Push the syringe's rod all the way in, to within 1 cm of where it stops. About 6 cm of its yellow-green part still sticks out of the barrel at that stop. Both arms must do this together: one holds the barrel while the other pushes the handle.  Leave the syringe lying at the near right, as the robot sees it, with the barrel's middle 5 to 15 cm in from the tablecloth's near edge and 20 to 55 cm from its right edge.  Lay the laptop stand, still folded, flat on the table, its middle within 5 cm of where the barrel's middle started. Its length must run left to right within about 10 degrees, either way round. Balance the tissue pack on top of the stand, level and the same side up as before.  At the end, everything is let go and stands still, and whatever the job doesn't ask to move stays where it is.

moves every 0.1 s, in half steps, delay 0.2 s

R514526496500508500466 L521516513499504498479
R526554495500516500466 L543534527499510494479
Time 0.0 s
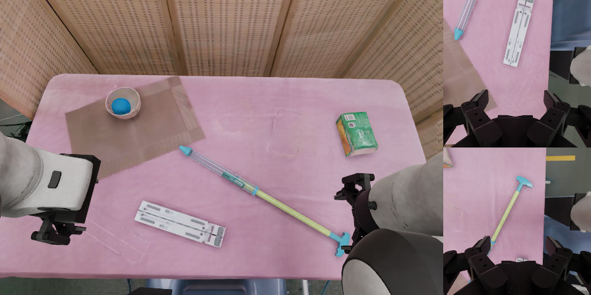C568 R560621258501600497494497400085e554534142 L436620266499600498495498400085e430534150

R540580491502522499470 L561550538499514492482
R535572491500518500479 L556550532497512493493
R539578489500520500489 L559556535494512492500
R542582492499522498500 L564558539494514492500
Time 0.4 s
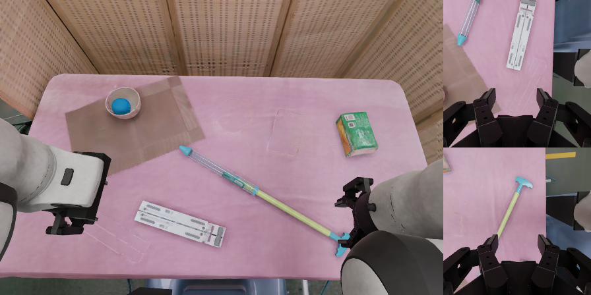C568 R563627257500600498487498401053e553534143 L441623270500600499491499400063e429532154

R547590492499526498500 L571560547495516489500
R538574492499520498500 L557548538496512491500
R540578491499520498500 L558548542496514491500
R544582491499522498500 L562550545496514491500
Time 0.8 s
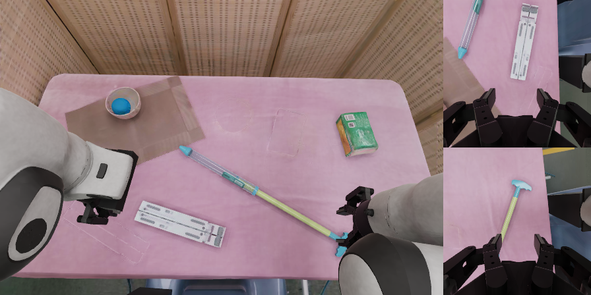C568 R568638256499600499477498403051e552532146 L449630274503600497485498401064e429529163

R551592491498524496500 L572556549495516489500
R542574490498518496500 L559546539496512491500
R542578490497520497500 L561550543494512492500
R542582492498522496500 L564554546496514491500
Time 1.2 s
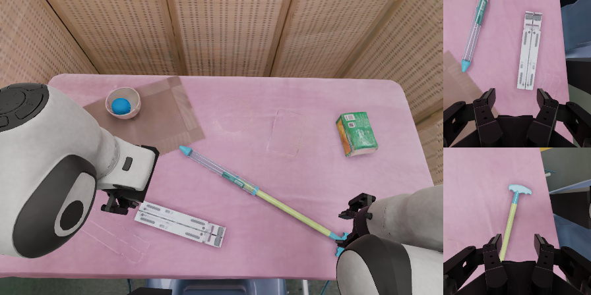C568 R573648255499600500468499405051e552530151 L457637279506600496478498402064e430527173

R549592491498524496500 L573558551495516489500
R539576489497518497500 L558548542496512491500
R541582488497520499500 L561552543496514491500
R543584489497522499500 L564554546496514491500
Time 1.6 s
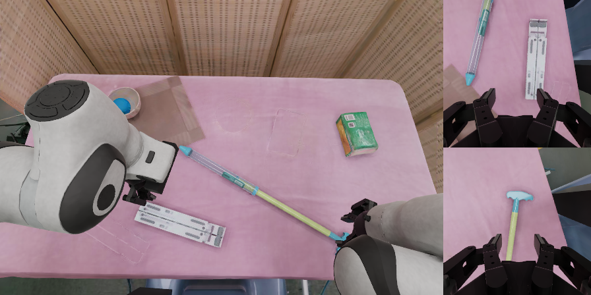C568 R579657254499600501458500409051e553528160 L465643284509599494472497404064e433526184

R550594489497524499500 L573560551498516490500
R538578487497518499500 L560550541497512493500
R526556490495512498500 L563554542496512491500
R515534493497506497500 L564556546496514491500
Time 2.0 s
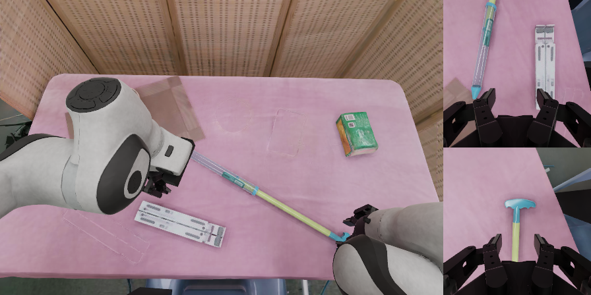C568 R584667253499600501449501414051e556526170 L473649289512599493466497406064e436527195

R508518499 L574562552497516488500
R507510501 L559550544498512490500
R507508501 L562556545498512490500
R506510499 L564558546498512490500
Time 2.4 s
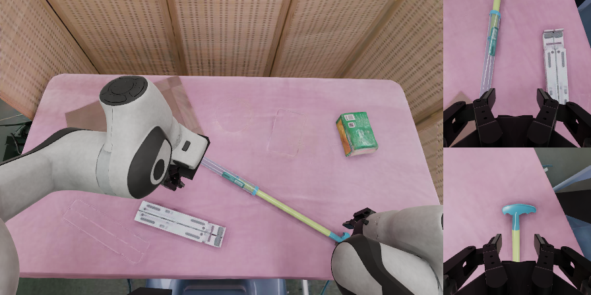C568 R585670253499600500447500415051e557526175 L481655294515598491459498409064e439529205

R506510499 L570558548498514490500
R506510499 L560550541499512492500
R506510499 L557548538499510492500
R506510499 L549544537499510492500
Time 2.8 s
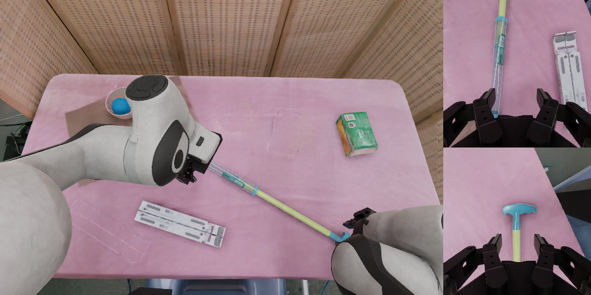C568 R585670253499600501447500415051e558526176 L489662298517598489454498411064e443532214

R505510498 L546538534499508492500
R505508498 L540534530499508492500
R504506498 L536530528499506494500
R503502501 L532526523499504494500
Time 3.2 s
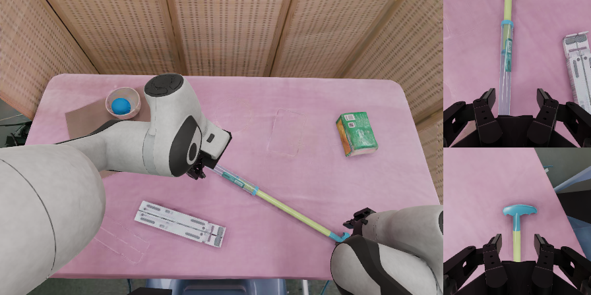C568 R585671253500600500447500415051e558526176 L494666302519597487450498413064e445536221

L529524520499504494500
L528522518499504494500
L528522518499504494500
L527522516500504496500
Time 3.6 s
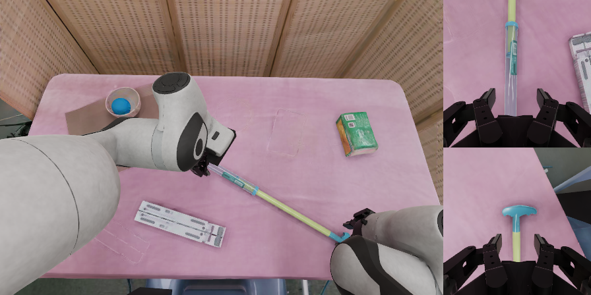C568 R585672252500600500447500415051e558526177 L497669304520597487448499414064e447538225

L524520514
L518516512
L515512509
L513510510
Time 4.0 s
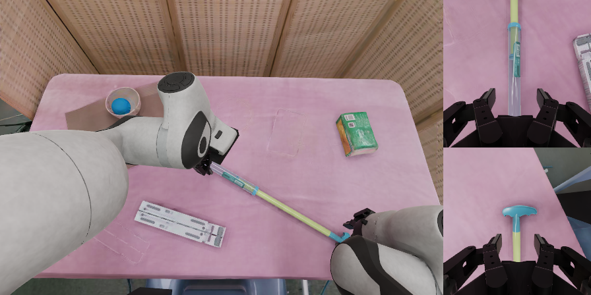C568 R586671252500600500447500415051e558526177 L499670305520597486447499415064e448539227

L510510509
L510510509
L510510507
L510510507
L510510507
L510510507
L510510507
L510510507
L509508505
L506506504
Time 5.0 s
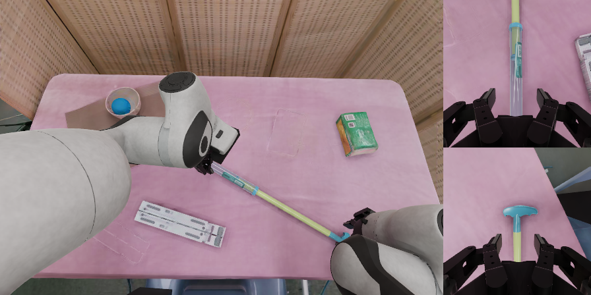C568 R586672253500600500447500415051e558526177 L499671306521597486447499415064e448540227

L505502502
hold
hold
hold
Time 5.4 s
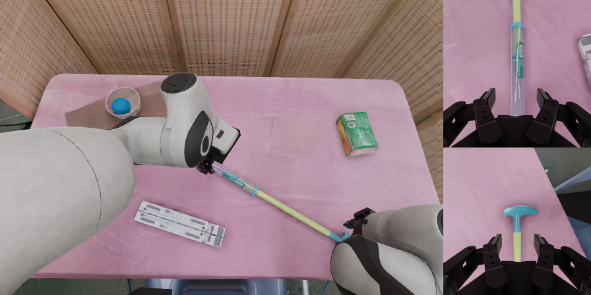C568 R586672253500600500447500415051e558526178 L500671306521597486447500415064e448540228

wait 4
R504526498 L495526498
R506548499500498500500 L492548497500498500500
R508564499498496501500 L489562494500496500500
R505560498 L488556492
R505556498 L488550492
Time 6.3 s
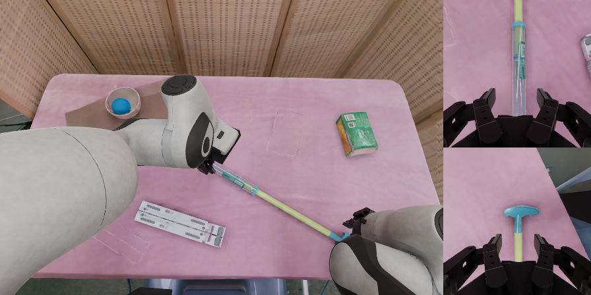C568 R586675253501600501447501415051e559526182 L500675307522597487447500415064e449542230

R507546501 L490538493
R508538503 L493532494
R506534504 L494526496
R506528504 L494522496
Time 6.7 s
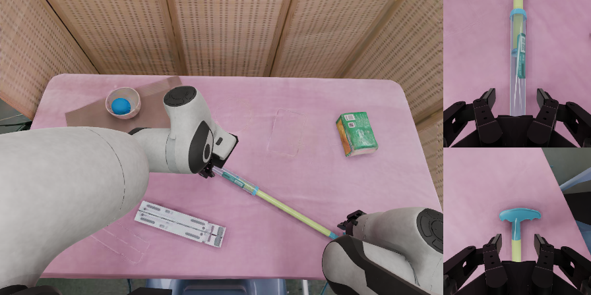C568 R586682252501600499447499415051e562528191 L499683306522597487448500414064e450545234

R506526504 L496520495
R506524504 L497520497
R506524504 L497520497
R505520502 L497516497
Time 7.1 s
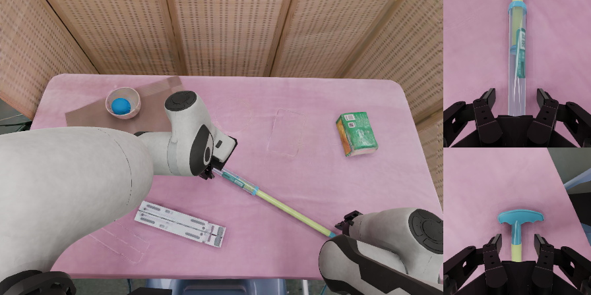C568 R586686252501600499448499415051e564529196 L499686306521597487448500414064e451546236

R503514503 L497510499
R503508503 L497504499
R504504505
R504502505
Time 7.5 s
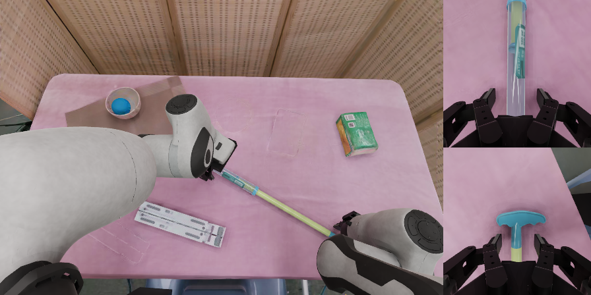C568 R586688252501600498448499415051e565530200 L499688306521597487448500414064e451547237

R504502505
R503502503
hold
hold
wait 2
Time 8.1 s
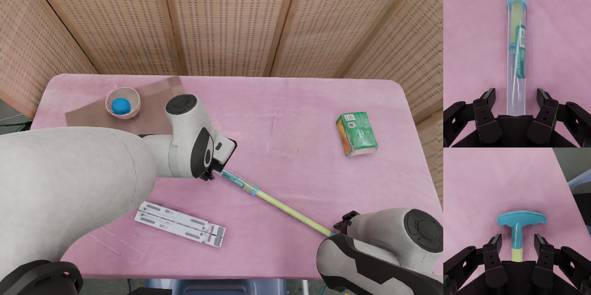C568 R587688252501600498448499415051e565530200 L499688306522597487448500414064e451547237

hold
hold
hold
hold
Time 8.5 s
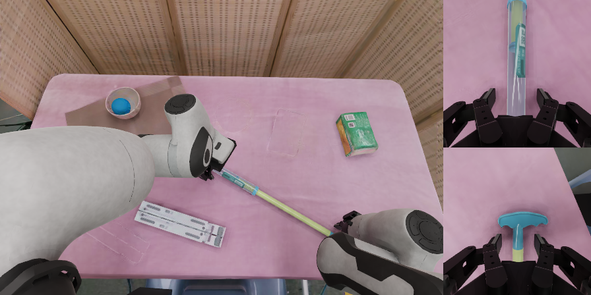C568 R587688253500600499448499414051e565530200 L499688306522597487448500414064e451547237

hold
hold
hold
hold
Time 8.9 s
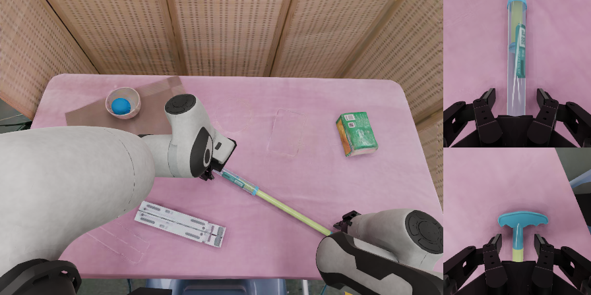C568 R587688253500600499449499414051e565530201 L499688306522597487448500414064e451547237

R500500500500500500460 L499500498500500500460
R500500500500500500460 L499500498500500500460
R500500500500500500460 L499500498500500500460
R500500500500500500463 L499500498500500500460
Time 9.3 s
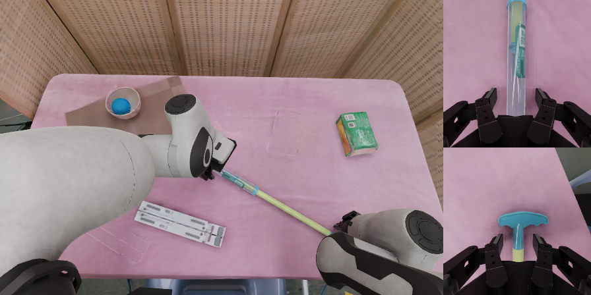C568 R587688253500600499448499414033e565530201 L499688306522597487448500414045e451547237

R500500500500500500472 L499500498500500500460
R500500500500500500481 L500500500500500500469
R500500500500500500483 L500500500500500500473
R500500500500500500483 L500500500500500500473
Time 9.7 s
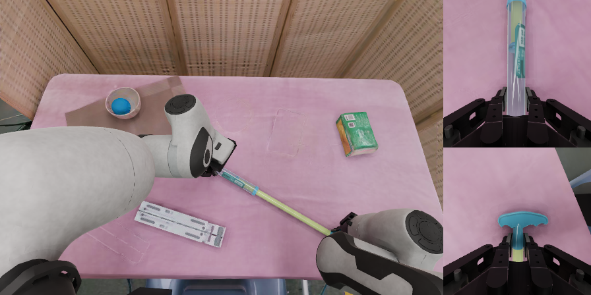C568 R587688253500600499448500414017e565530201 L499688306522597487448500414027e450547237

R500500500500500500483 L500500500500500500473
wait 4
R474498516
R448498530
R431498542
R413498550
R404496556 L505500496
R409496552 L506500495
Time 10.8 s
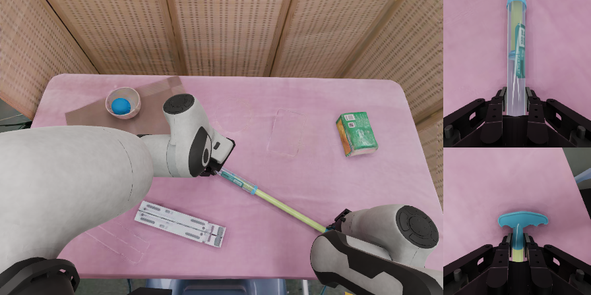C568 R579688258500600500449500414017e563530202 L498688306522597487448500414027e450547237

R409496552 L506500495
R409496552 L506500495
R413496550 L506500495
R411496551 L506500495
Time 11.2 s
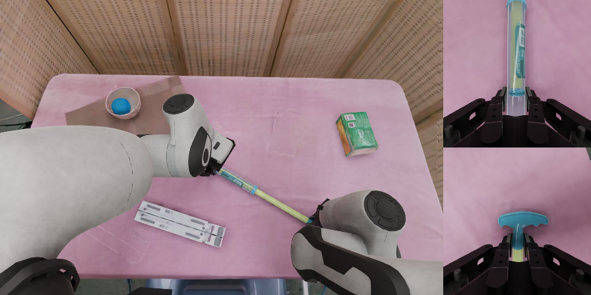C568 R567688265500600501449500414017e560531205 L498688306522597487448500414027e450547237

R410496553 L506500495
R422496546 L505500496
R427496543 L505500496
R433498541 L503500497
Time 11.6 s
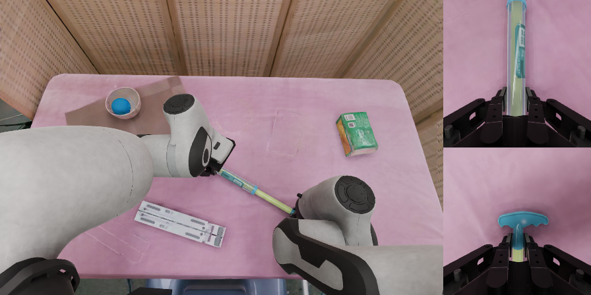C568 R557688271500600501449500414017e557532208 L498688306522597487448500415027e450547237

R438498537 L503500497
R443498534 L503500497
R457498526 L503500497
R462498523 L503500497
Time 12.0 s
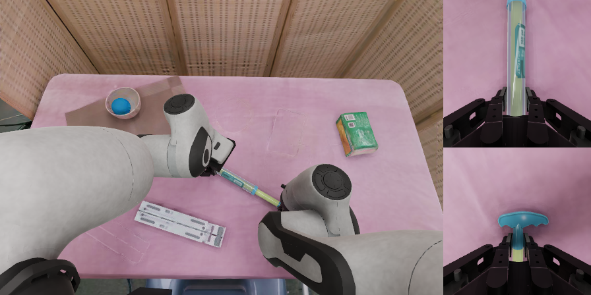C568 R547688276499600500449500414017e555533211 L498688306522597487448500415027e450547237

R467498519 L503500497
R469498518 L503500497
R467498519 L503500497
R464498523 L503500497
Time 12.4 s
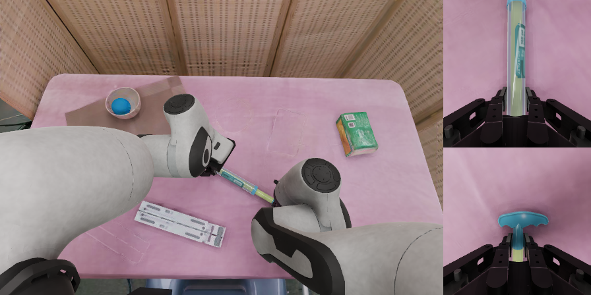C568 R546688277500600500449499414017e554534212 L498688306522597487448500415027e450547237

R459500525 L505500496
R453500528 L505500496
R450500529 L506500495
R448500530 L508500494
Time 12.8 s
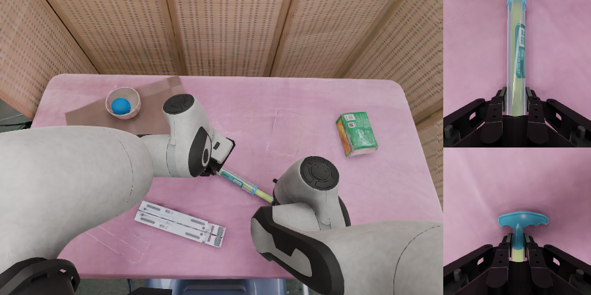C568 R545688278500600499449499414017e554534212 L498688306522597487448500414027e450547237

R451500528 L510500493
R500500500 L500500500
hold
hold
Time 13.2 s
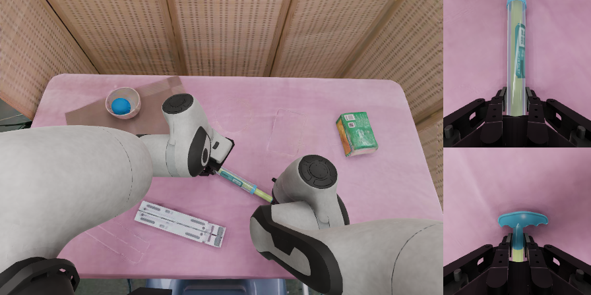C568 R545688278500600499449499414017e553534212 L497688307522597487449500414027e450547237

hold
L500500500500500500537
L500500500500500500537
L500500500500500500536
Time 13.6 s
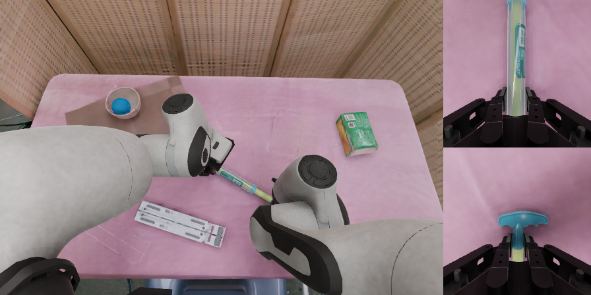C568 R545688278500600499449499414017e553534212 L497688307522597487449500414027e450547237

L495500504500500500527
L489500509501498502518
L485500511501498502509
L485500511
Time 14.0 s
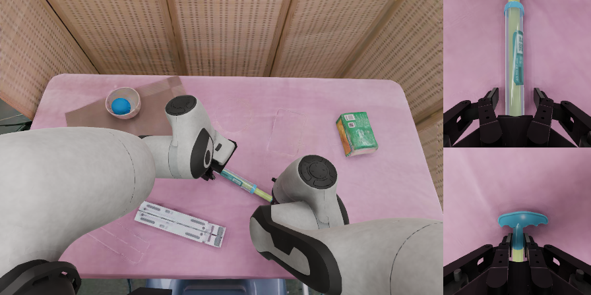C568 R545688278500600499449499414017e553534212 L499688305522597487447500415063e451547237

L485500511
L485500511
L485500511
L487500510
L491498509
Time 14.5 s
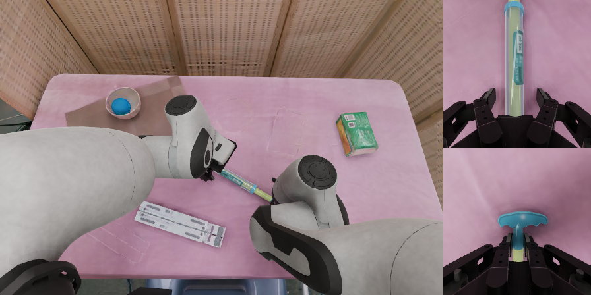C568 R545688278500600499449500414017e553534212 L498688305522597487448500415063e451547237

L494498507
L500498504
L502498504
R501484497 L502468504
